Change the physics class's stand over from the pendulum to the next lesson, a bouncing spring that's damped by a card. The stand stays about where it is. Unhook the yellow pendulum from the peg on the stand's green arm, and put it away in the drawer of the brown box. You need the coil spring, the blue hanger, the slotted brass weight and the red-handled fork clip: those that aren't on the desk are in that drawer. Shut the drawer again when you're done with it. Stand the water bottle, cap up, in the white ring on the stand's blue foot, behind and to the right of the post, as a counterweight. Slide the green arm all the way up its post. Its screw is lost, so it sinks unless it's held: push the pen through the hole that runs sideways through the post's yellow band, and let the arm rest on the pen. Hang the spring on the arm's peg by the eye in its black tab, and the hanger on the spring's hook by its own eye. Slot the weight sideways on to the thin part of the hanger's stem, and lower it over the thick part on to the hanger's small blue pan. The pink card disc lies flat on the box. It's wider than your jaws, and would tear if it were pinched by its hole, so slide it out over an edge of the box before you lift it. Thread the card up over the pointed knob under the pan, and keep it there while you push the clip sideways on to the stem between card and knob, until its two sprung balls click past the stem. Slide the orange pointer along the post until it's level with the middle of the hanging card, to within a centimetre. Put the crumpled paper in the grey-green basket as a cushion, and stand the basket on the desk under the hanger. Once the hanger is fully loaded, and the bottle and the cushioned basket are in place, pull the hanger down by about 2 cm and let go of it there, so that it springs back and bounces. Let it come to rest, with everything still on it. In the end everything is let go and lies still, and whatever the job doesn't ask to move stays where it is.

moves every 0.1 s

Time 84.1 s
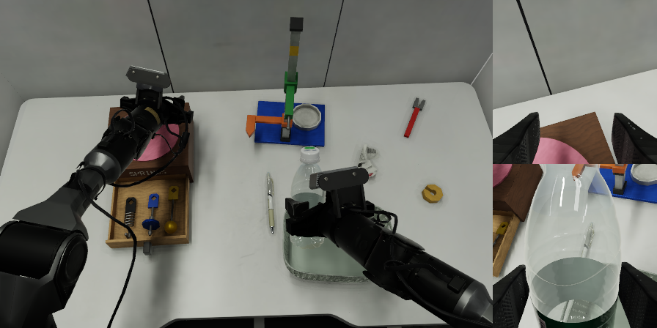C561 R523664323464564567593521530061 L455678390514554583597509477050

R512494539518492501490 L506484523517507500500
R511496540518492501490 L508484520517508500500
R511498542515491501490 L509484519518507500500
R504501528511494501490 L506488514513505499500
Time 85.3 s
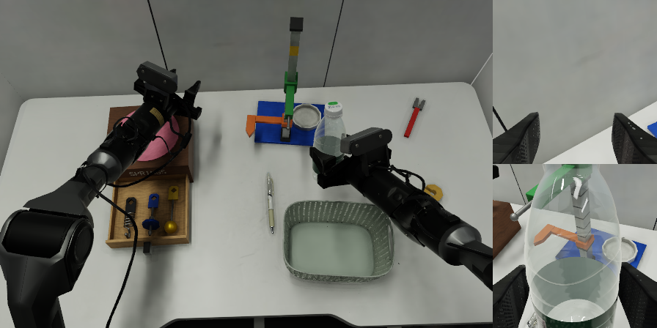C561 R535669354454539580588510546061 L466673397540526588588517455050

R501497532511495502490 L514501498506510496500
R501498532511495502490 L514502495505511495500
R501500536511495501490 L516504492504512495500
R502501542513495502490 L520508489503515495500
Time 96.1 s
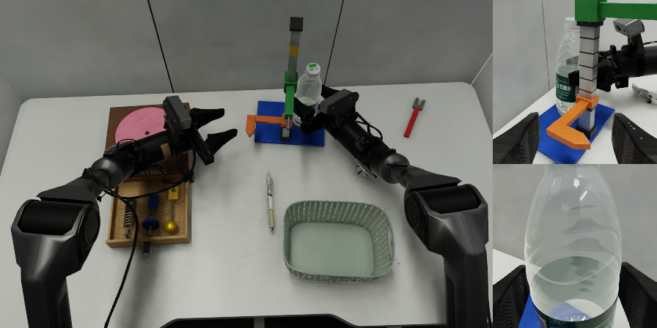C561 R530693402445509583583500555061 L488682375588514546547502411050

R500514498496500499490
R500514498496500499490
R500514498496500498490
R499514498496500498490
R500514498496500498490
R500514498496500498490
R500514498496500498490
R499514498496500498490
R499514498496500498490
R500513498497500499490
R500516497496500499490
R501519496496500498490
R501520495495500498490
R502522494495500498490
R502525494494500498490
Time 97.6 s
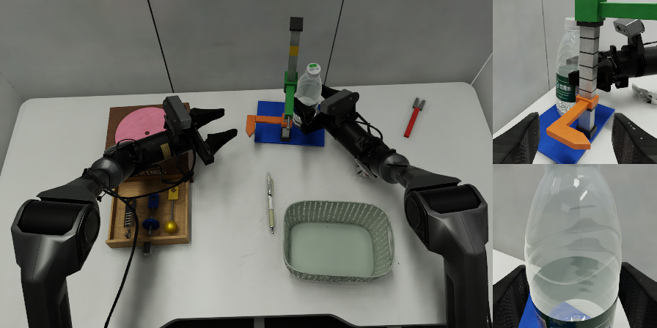C561 R530693402445509583583501555061 L488682375588514546547502411050

R502524494494500498490
R502524494494500498490
R502524494494500498490
R502524494494500498490
R502524494494500498490
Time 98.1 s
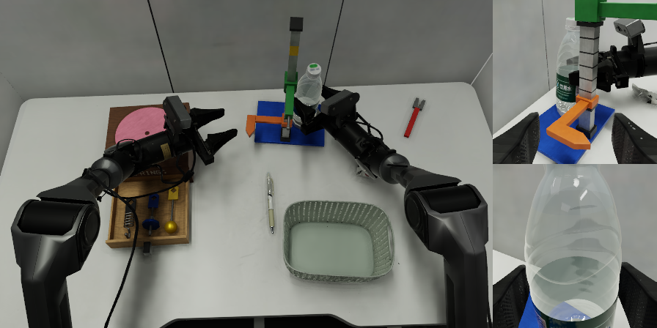C561 R531693402445508583583501556061 L488682375588514546547502411050

R502524494494500498490
R502524494494500497490
R502524494494500497490
R502524494494500497490
R502524494494501498490
R502524494494501498490
R501524494494500497490
R501523494494500497490
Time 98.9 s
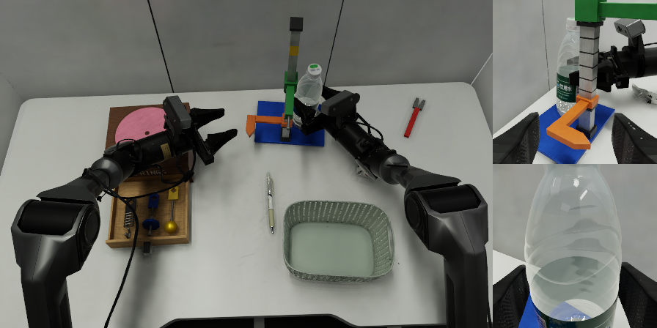C561 R531693402445508583583501556061 L488682375588514546547501411050

R500500500500500500490
hold
R500503499
R500503499
R500503499
R500503499
R500503499
R500503499
R500503499
R500502499
R500502499
R500502499
R500502500
R500502500
R500502500
R500502500
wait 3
R500506499
R501509498498500500490
R501509498
R501512498
R501515498497500499490
R501517497497500499490
R502519497496500499490
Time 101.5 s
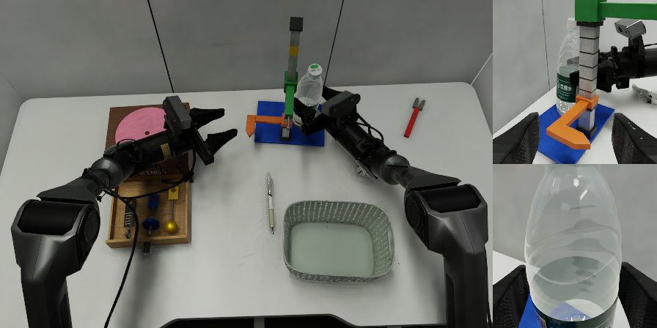C561 R531693402444507583583501556061 L488682375588514546547501411050

R501519497496500499490
R501518497496500499490
R501518497496501498490
R501518497495501498490
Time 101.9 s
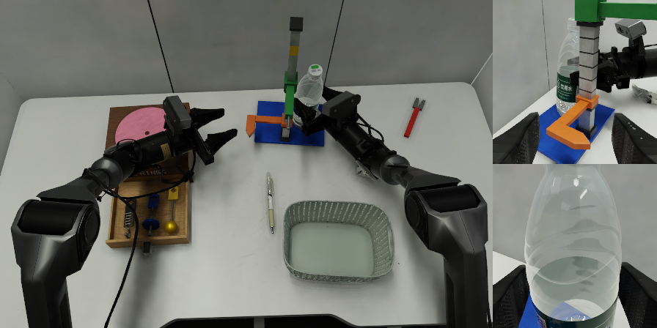C561 R531693401444506583583501556061 L488682375588514546547501411050

R501518497495500498490
R501518497495500498490
R501518497495500498490
R502518498495501499490
R501518498495501499490
R501518498495501499490
R501518497495500498490
R501518497495500498490
R501518497495501498490
R502522497495501499490
R502525497494501498490
R502525496494500498490
R502527496494500498490
R503529496493501498490
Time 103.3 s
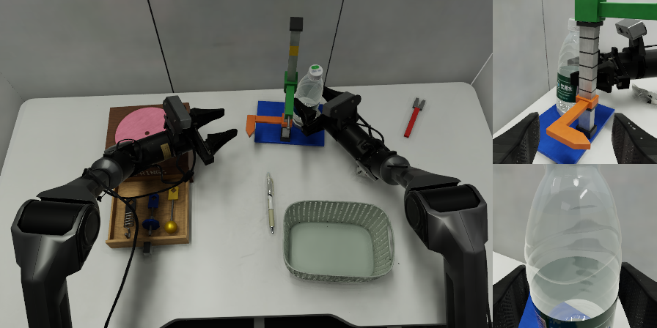C561 R531693401444506583583501556061 L488682375588514546547501411050

R504531496492501498490
R504533496492501497490
R503533495492501497490
R503532496492501498490
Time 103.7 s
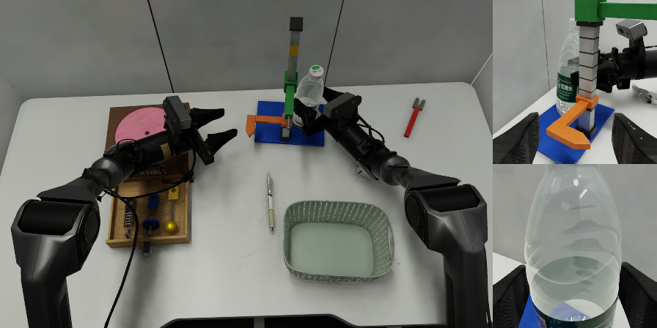C561 R531694401444505583583502556061 L488682375588514546547501412050

R503531496492501497490
R503531495492501497490
R503531496492501497490
R503531496492501497490
R503531496492501497490
R503531496492501497490
R503531496492501497490
R503530496492501497490
R503530496492501497490
R503530496492501497490
R503530496492501497490
R503530496492501497490
R503530496492501497490
R503530496492501497490
R503530496492501497490
R503530496492501497490
R503529496492501497490
R500500500500500500490
hold
R500503500
R500505500
R500505500
R501505500
R500505500
R500505500
R501505500
R501505500
R500505500
R501505500
R501505500
R500505500
R500505500
R501505500
R500505500
R500505500
R501505500
R501509499
R501512499497500499490
R501512498
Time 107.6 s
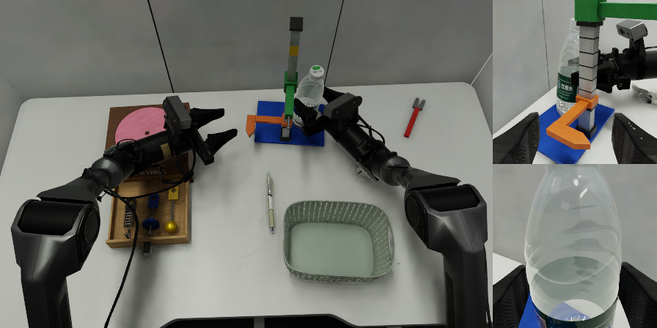C561 R531694401443504582583502556061 L488682375588513546547501412050

R501515498497500499490
R502517498496500499490
R502519497496500499490
R502521497495501498490
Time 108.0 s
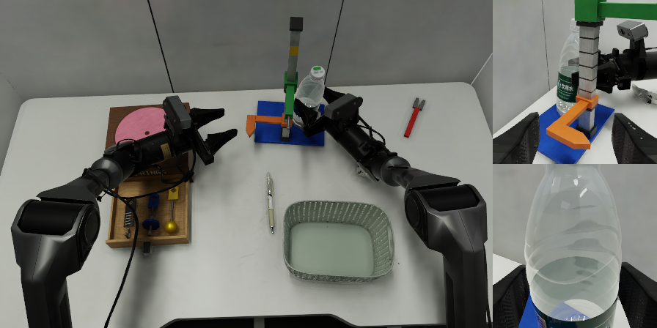C561 R531694401443503582582502557061 L488682375588513546547501412050

R502520497495501498490
R501520498495501498490
R501520497495500498490
R501520497495500498490
R501520497495500498490
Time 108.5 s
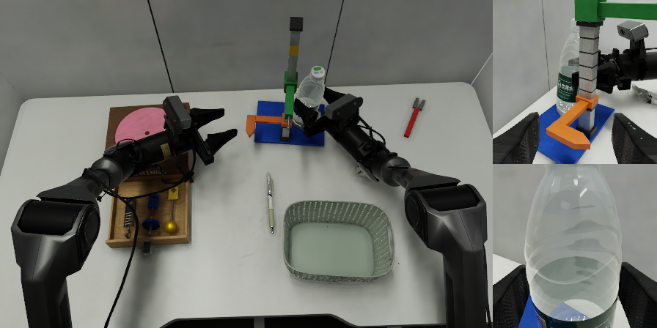C561 R532694401443502582582502557061 L488682375588513546547501412050

R501520498495501498490
R501520498495501498490
R501519498495501498490
R501520497495500498490
R500520497495500498490
R501520497495500498490
R501519498495501498490
R501519498495501498490
R501523497494501497490
R501526496494500497490
R502528495493500497490
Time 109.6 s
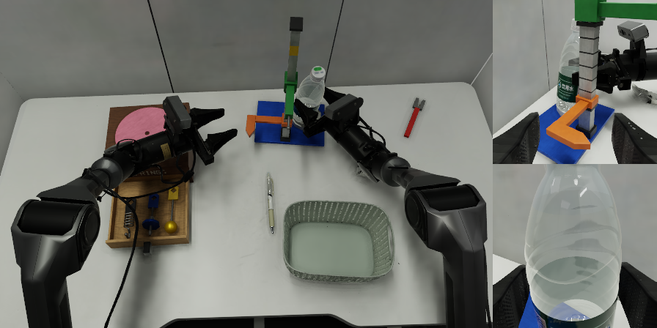C561 R532694401443502582582502557061 L488682375588513546547501412050

R502531495493501497490
R503533495492501497490
R503533495492501497490
R502533495492501497490
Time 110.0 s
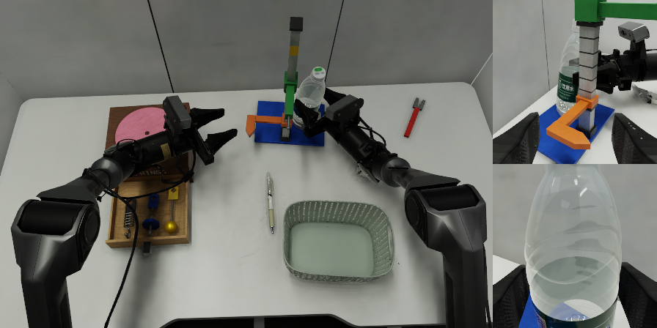C561 R532694401443501582582502557061 L488682375588513546547501412050

R502533495491501497490
R502533495491501496490
R502533495491501496490
R502532495491501497490
R503532495491501497490
R503533495491501496490
R502533495491501496490
R502532495491501497490
R503532495491501497490
R503533495491501496490
R502532495491501496490
R502532495491501497490
R500500500500500500490
hold
R500504499
R500505500
R500505500
R500505500
R500505500
R501505500
R500505500
R500505500
R500505500
R500504500
R501505500
R500504500
R500504500
R500504500
R500504499
R500504499
R500504500
R500504499498500498490
R499503499497500497490
R499503499496500496490
R499503499495500496490
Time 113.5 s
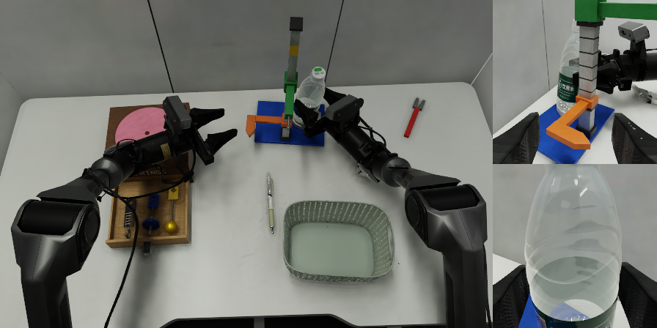C561 R532694401442502582582501557061 L488682375588513546547501412050

R498503498494500495490
R498502498494501495490
R498502498494501495490
R498502497495500495490
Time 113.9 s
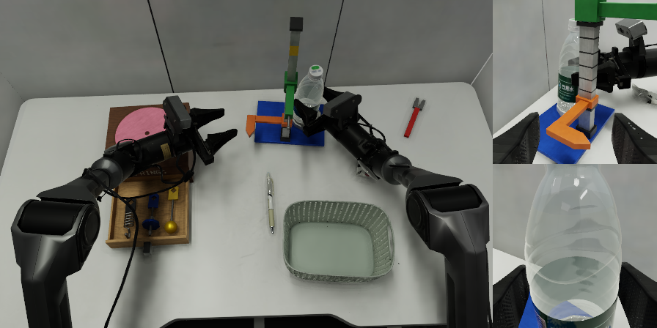C561 R531694401443508582582500557061 L488682375588513546547501412050

R498502496495500495490
R498502496495500495490
R498505496496500496490
R498507497497500498490
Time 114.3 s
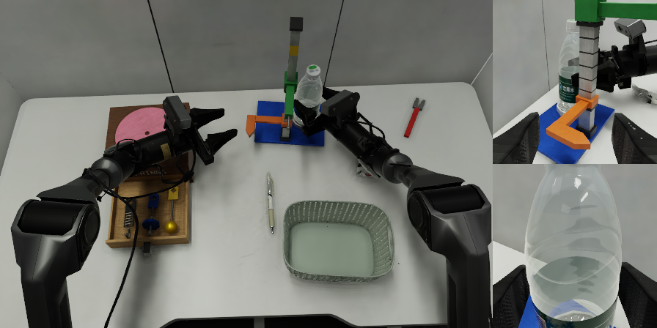C561 R531694401444512582582498557061 L488682375588513546547501412050

R498509497497500499490
R498510497
R498510497
R498509497
R498510497
R498510497
R498509497
R498509497
R498509497
R498509497
R498509497
R498509497
R498509497
R498509497
R498505498
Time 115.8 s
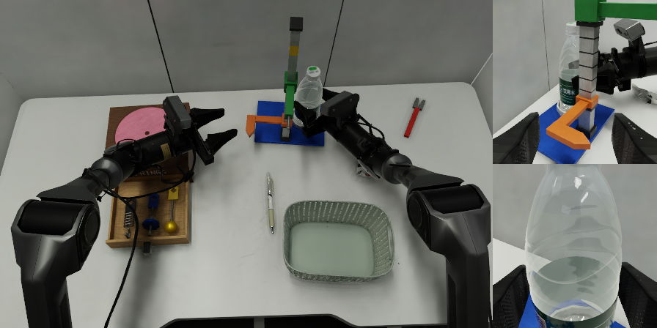C561 R531696401444513582583499556061 L488682375588513546547501412050

R498504497
R498504497
R498504498
R498504498
R498504497
R498504497
R498504498
R498504498
R498504497
R498503498
R498504498499499499518 L499498500505501502500
R498504497499499499518 L498497500509501505500
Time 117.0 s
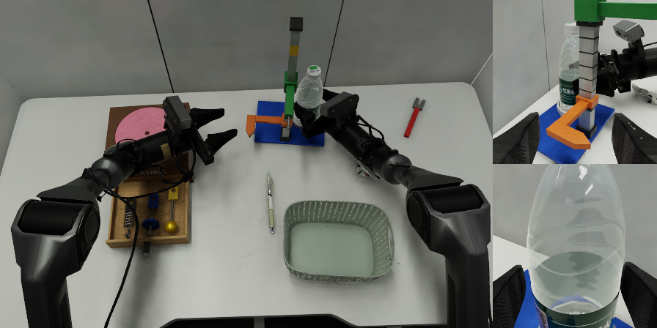C561 R532700400445518582583500556072 L488683375588513546546503411050

R497501498500499500511 L497494499515502508492
R497482501505499502500 L496492499519502511492
R505468494508499503500 L495490498522503513486
R513466484508499503500 L495487498523503513489
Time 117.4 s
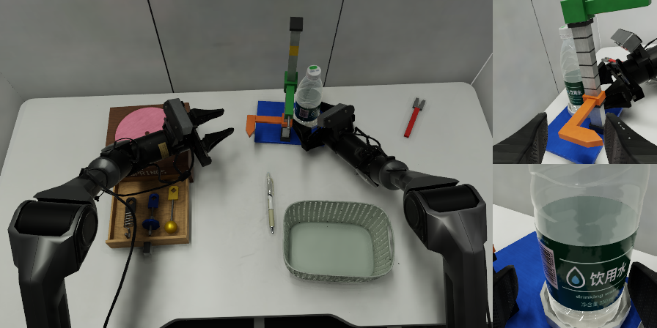C561 R532708396445525580582501557077 L487681375588514546542525413036

R522465479507501502500 L495487498523503514488
R528461481507503502500 L494488498522502514492
R532461496505508500500 L494489498522502514488
R534463509503511498500 L494490499522502514491
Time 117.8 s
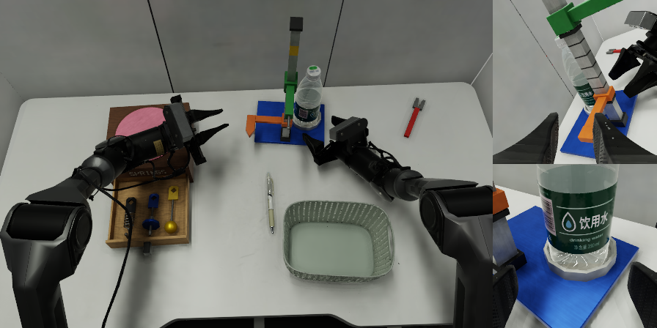C561 R539709388449532580584501554077 L485678374587515547533551421021

R533467518500514497500 L494490499522502514488
R533471521497516496500 L494490499522502514491
R532472521495517496500 L494489499522502514492
R531469522495517496500 L494489499522502514500
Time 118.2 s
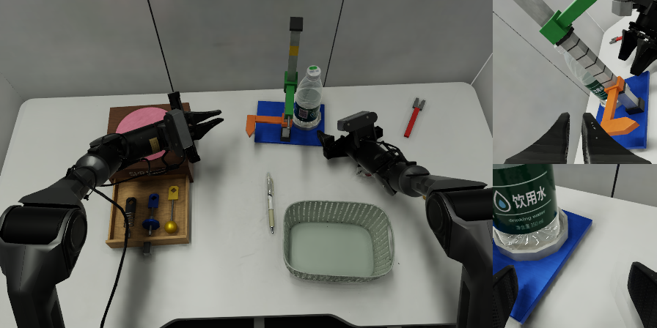C561 R550712390466548581592500539077 L484675374587516547522573435005

R530466521495517497505 L493490499522501514494
R527465518495517498505 L493490499522501514500
R523464514494516499500 L493490500522501514500
R521464510494516500500 L494490500522502514500
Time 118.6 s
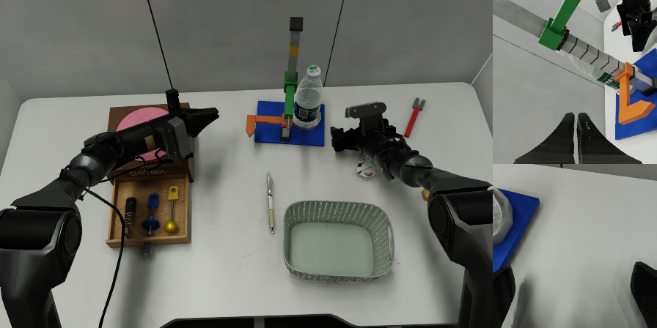C561 R559714391485564576598498521082 L482672374586516549509589454000

R520463507493513502500 L494490499521502513500
R512462509498509502500 L496493499514501509500
R506462512505507501500 L497495500507500505500
R509462511504510500500 L497495500509500506500
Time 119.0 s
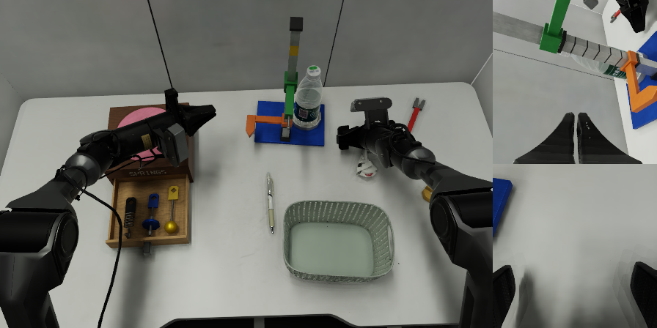C561 R563714389493574567599500511082 L481671374585516549500595468000

R512461505500513500500 L496494500509500507500
R512460500496515501500 L496494499510500507500
R509459495493514503505 L497495500506499505500
R505460491492514505505 L498496500503499503500
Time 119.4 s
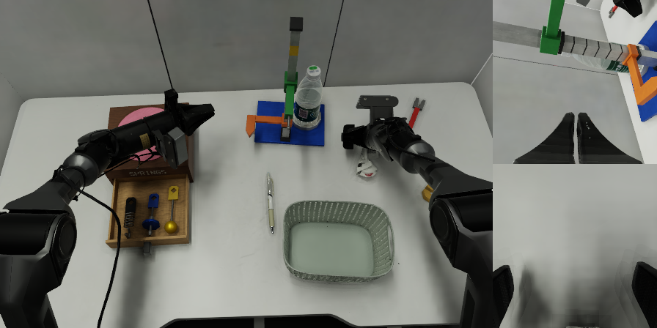C561 R568713384505584554600497496085 L480670374585517550495597476000

R502460487491513505500 L498497500
R499460484490512505500 L499497500
R496459483490511505500 L499497500
R494459484492510506500 L499497500
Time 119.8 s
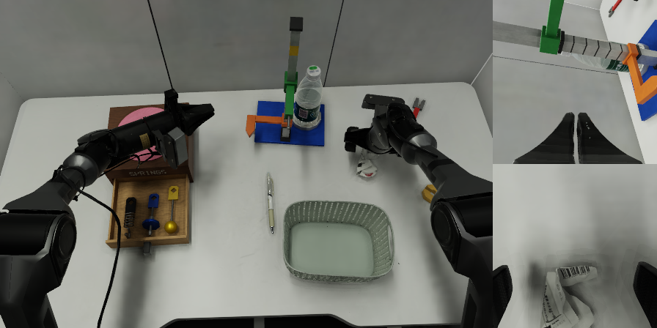C561 R569710373510594533598496482086 L480670374585517550495597476000

R494462491496507505500 L499497500
R493463495499505505500 L498497500
R493464498501505505500 L498497500
R493465501503504505500 L498497500
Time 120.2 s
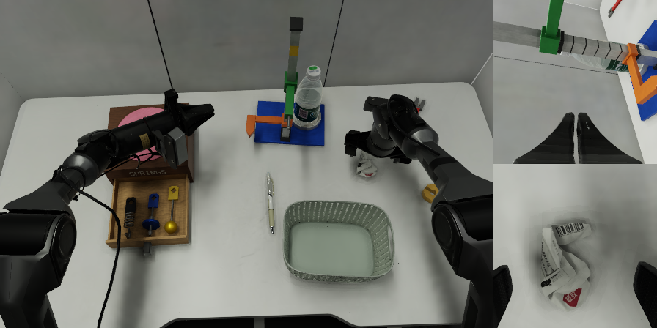C561 R568707366510598520597495477086 L480670374585517550494597476000

R494466503504504505500 L499497500
R494467506505503504500 L499497500
R495468509507502504500 L499497501
R495469510507502503500
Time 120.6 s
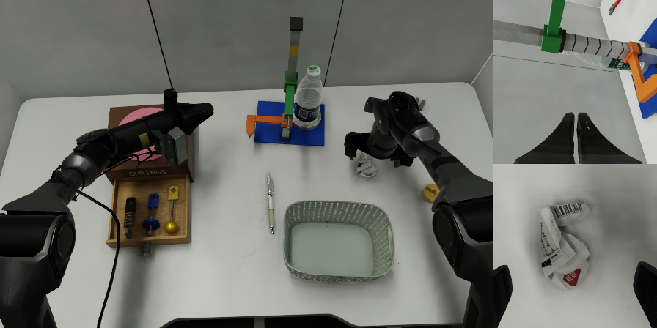C561 R567705363509599514597495475086 L480669374584517551494597477000

R495469509507502504500
R495469508507502504500
R495470509507502504500
R496471513509502503500
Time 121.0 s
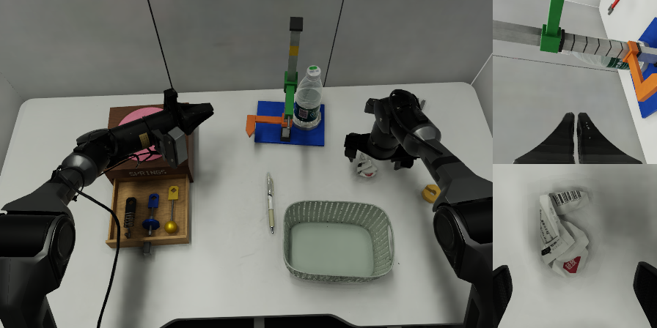C561 R567704361508599511596495474086 L480669374584518551493597477000

R496472515510502503500
R496472516510501503500
R497472516510501503500
R497473516510501503500
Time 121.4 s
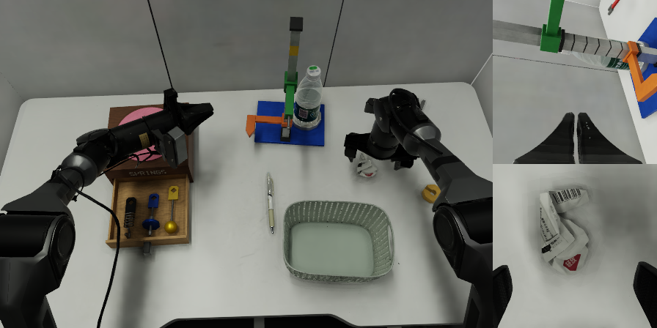C561 R566704361508599510596495474086 L480669374584518551494597477000

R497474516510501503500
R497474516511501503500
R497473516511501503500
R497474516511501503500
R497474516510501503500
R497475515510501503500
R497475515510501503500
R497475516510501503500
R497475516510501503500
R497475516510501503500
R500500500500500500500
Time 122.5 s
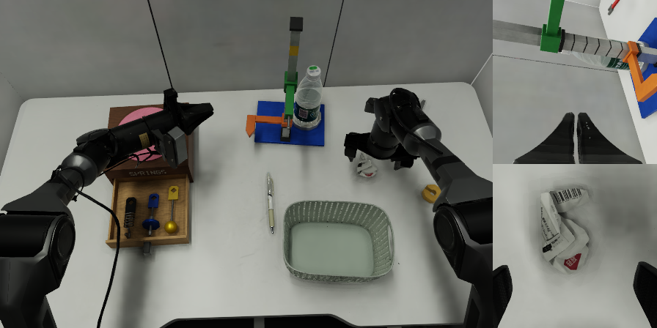C561 R566704361508599510596495474086 L480669374584518551494597477000

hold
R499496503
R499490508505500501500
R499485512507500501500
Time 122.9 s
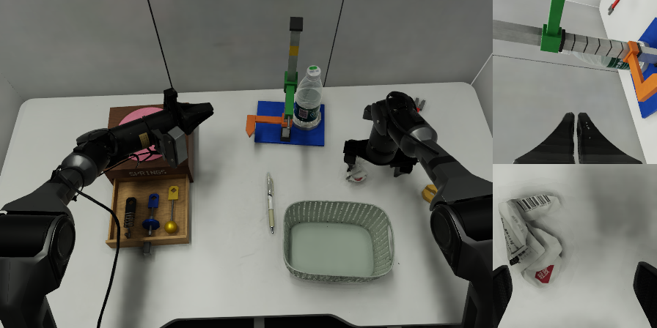C561 R567707358509599504596492474086 L480669374584518551494597477000

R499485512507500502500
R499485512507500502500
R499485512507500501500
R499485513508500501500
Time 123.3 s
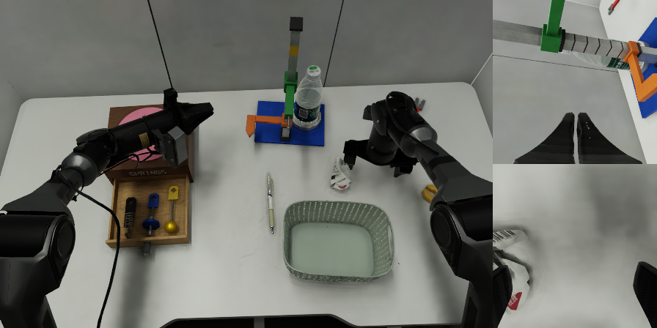C561 R567707358509599504596492474086 L480669374584518551494597477000

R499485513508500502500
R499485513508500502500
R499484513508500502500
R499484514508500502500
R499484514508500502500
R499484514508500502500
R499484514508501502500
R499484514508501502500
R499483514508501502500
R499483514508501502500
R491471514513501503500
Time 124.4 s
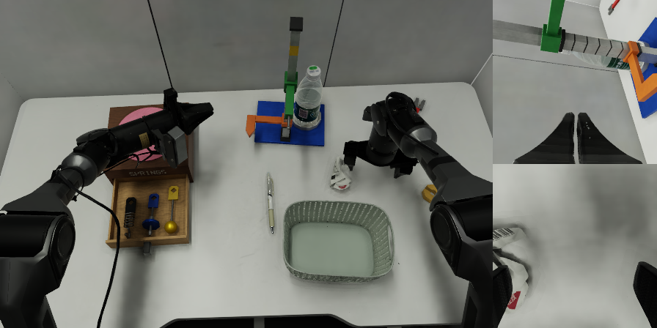C561 R566707357509599504596492475086 L480669374584518551494597477000

R483459514518502504500
R474457515519502505500
R470458518519502505500
R473464518517502504500
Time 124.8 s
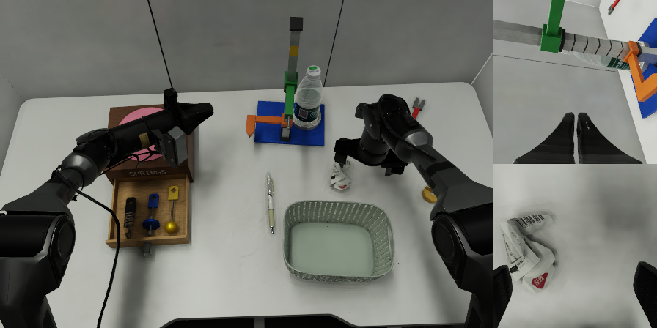C561 R559702356508599511596496473086 L480669374584518551494597477000

R478469517515502504500
R483471516515501504500
R487472516514501503500
R488472517513501503500
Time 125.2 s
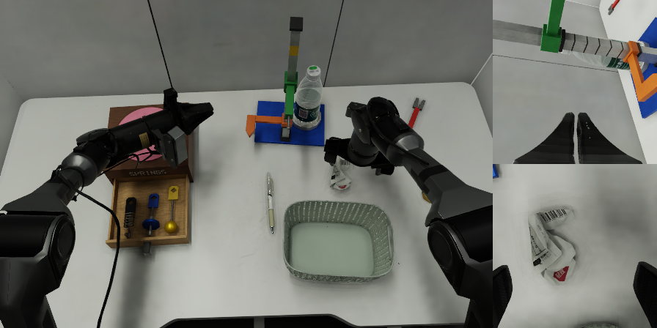C561 R555700356507599515596497473086 L480669374584518551494597477000

R488472517512501503500
R488472517512501504500
R488472518513501504500
R488471518513501504500
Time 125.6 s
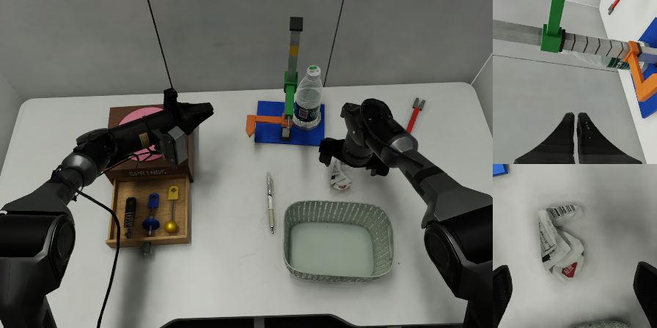C561 R552700356508598516596497472086 L480669374584518551494597477000

R490471518513501504500
R492472518512501504500
R494472519512501504500
R495472519512501504500
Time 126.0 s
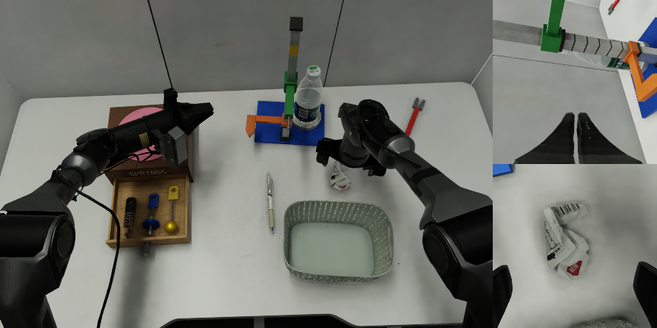C561 R551700356508598516596497472086 L480669374584518551494597477000

R496472519512500504500
R496472519512500504500
R496473518512500504500
R495473518512501504500
R496473518512501504500
R496473518511500504500
R496473518511500504500
R496473518511500504500
R496473518511500504500
R496473518511500504500
R496473517511500504500
R496474517511500504500
R496474517511500504500
R496474517511500504500
R496474517511500504500
R500500500500500500500
R500500500500500500500
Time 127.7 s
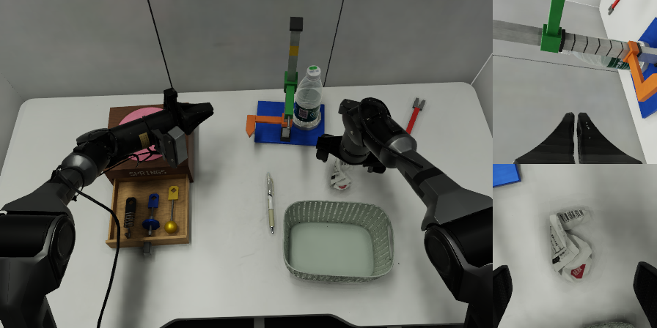C561 R550698357507598519596499472086 L480669374584518551494597477000

hold
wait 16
R500510502500497500500
R499521503500495501500
R499530505501493501500
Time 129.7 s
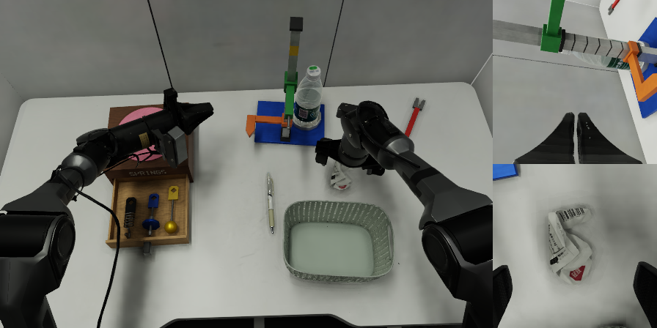C561 R550702357507598518597498475086 L480669374584518551494597477000

R498534508502492502500
R499530508502494502500
R500526508502496502500
R500521507502498502500
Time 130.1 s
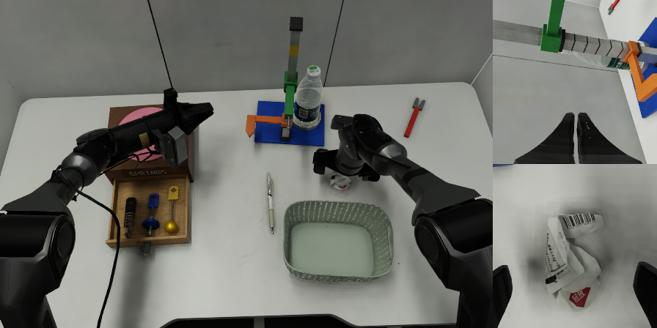C561 R550712358505598518598498482086 L480669374584518551494597477000

R499518506
R499515505
R500513504
R500507504
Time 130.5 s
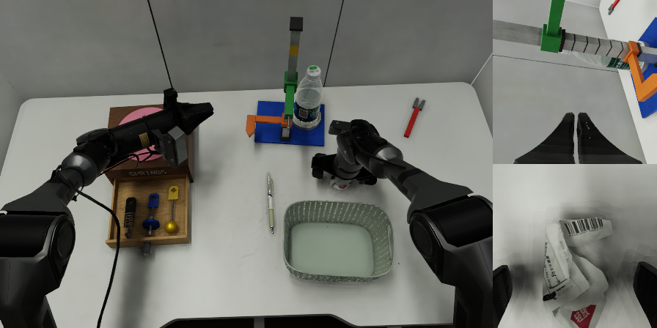C561 R550717358504598519599499483086 L480669374584518551494597477000

R501503504
R501500503502501501492
R501500503502501501492
R501500503501501501485
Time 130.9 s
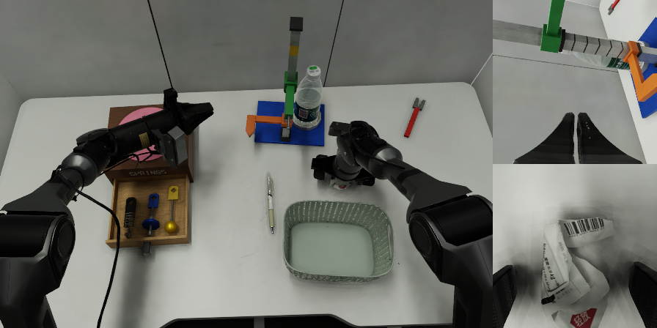C561 R550718358504598519599499483076 L480669374584518551494597477000

R500499504501501501485
R501498504502501501485
R501498504502501501485
R500498504502501501485
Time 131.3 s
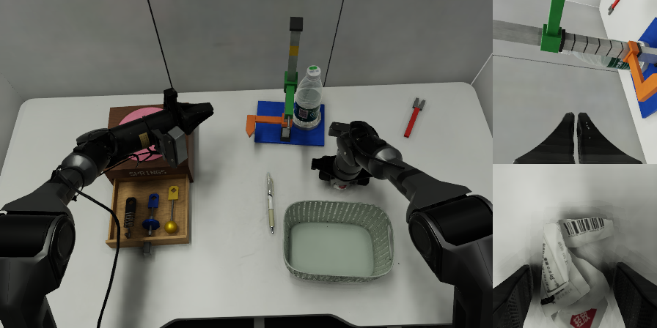C561 R550718358504598518599499483053 L480669374584518551494597477000

R501498504502501501485
R501498504502501501485
R501498504502501501485
R500498504502501501485
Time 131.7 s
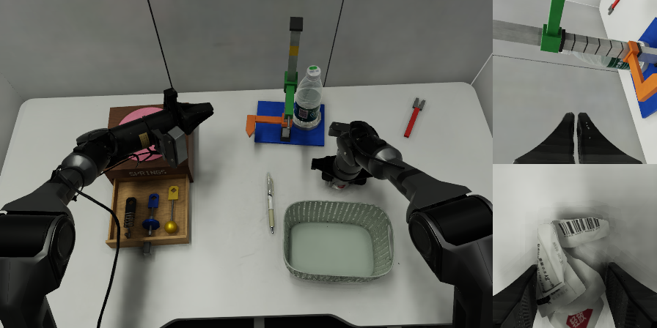C561 R550718358504598519599499483044 L480669374584518551494597477000

R500498504502501501492
R501498503501501501492
R501486502501501501492
R501474502
